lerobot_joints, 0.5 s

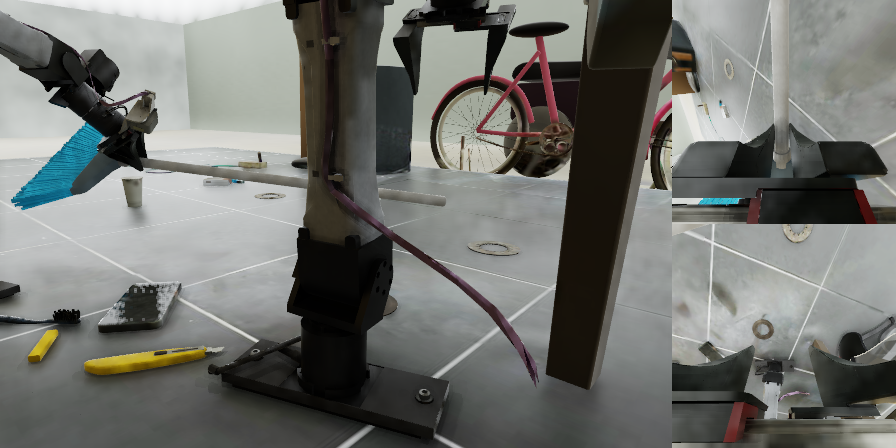R joints -11 86 110 -88 -4 -9, 273 -358 302, 44 -1 -90, -2 -100 0, 87. L joints 6 82 61 -29 25 87, 390 311 157, 62 -36 -70, -77 -13 -62, 21. Camera -363 -467 263, 89 38 -24, 39 -92 0
{"right_j1.pos": -11.1, "right_j2.pos": 86.2, "right_j3.pos": 110.5, "right_j4.pos": -88.2, "right_j5.pos": -4.2, "right_j6.pos": -9.3, "right_grip.pos": 100, "left_j1.pos": 5.9, "left_j2.pos": 82.1, "left_j3.pos": 60.7, "left_j4.pos": -28.7, "left_j5.pos": 25.0, "left_j6.pos": 86.6, "left_grip.pos": 24}

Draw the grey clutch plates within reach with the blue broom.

{"right_j1.pos": -11.1, "right_j2.pos": 86.2, "right_j3.pos": 110.5, "right_j4.pos": -88.2, "right_j5.pos": -4.2, "right_j6.pos": -9.3, "right_grip.pos": 100, "left_j1.pos": 17.3, "left_j2.pos": 77.8, "left_j3.pos": 57.2, "left_j4.pos": -32.5, "left_j5.pos": 30.7, "left_j6.pos": 92.3, "left_grip.pos": 0}
